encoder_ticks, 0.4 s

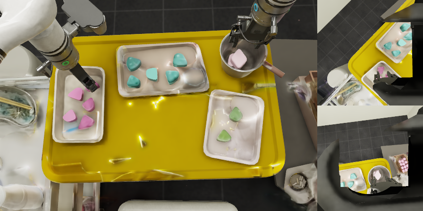R joints 82 92 -117 -29 -109 -87 208, 478 -160 104, 10 1 -99, -8 -100 -2, 44. L joints -62 -87 119 51 110 88 -163, 412 225 43, 0 0 -100, -70 -72 0, 37. Camera 164 4 700, 27 6 -96, 0 -100 -6
2981,3093,712,1718,804,1060,4410,44,1337,1056,3407,2631,3305,3055,193,37

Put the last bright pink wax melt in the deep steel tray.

2981,3093,712,1718,804,1060,4410,44,1308,1106,3385,2664,3277,3118,176,37
